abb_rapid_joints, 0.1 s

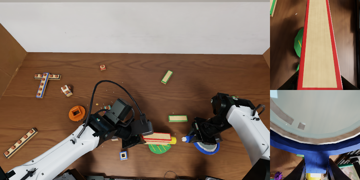R joints -9 87 57 -77 -25 74, 190 -213 107, -19 46 -87, -98 -9 17, 23. L joints -39 78 49 -35 36 32, 178 -12 131, -8 -68 -73, -97 -11 21, 32. Camera 54 4 754, 49 3 -87, 3 -100 -2
T_ROB_R: MoveAbsJ [-8.8,87.0,56.8,-77.2,-24.6,73.5], vmax, fine, tool0;
T_ROB_R: g_MoveTo 23.3;
T_ROB_L: MoveAbsJ [-38.9,78.2,48.7,-34.9,36.4,32.5], vmax, fine, tool0;
T_ROB_L: g_MoveTo 31.8;

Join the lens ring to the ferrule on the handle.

T_ROB_R: MoveAbsJ [-8.7,87.4,54.9,-76.9,-25.4,74.1], vmax, fine, tool0;
T_ROB_R: g_MoveTo 0.0;
T_ROB_L: MoveAbsJ [-38.9,77.8,49.3,-34.5,38.8,32.3], vmax, fine, tool0;
T_ROB_L: g_MoveTo 0.0;
